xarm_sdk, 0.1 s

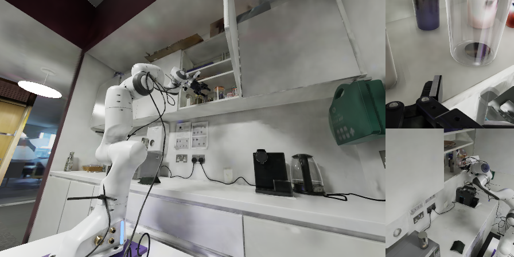R 571 -160 1133, 78 -53 -32, -56 -83 0, 88. Camera -363 -576 545, 83 49 26, 50 -87 4
arm.set_servo_cartesian([570.7, -160.0, 1132.5, -179.7, -71.3, -34.4])
arm.set_gripper_position(850)

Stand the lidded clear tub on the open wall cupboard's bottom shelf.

arm.set_servo_cartesian([568.4, -159.9, 1127.4, -179.8, -71.0, -34.0])
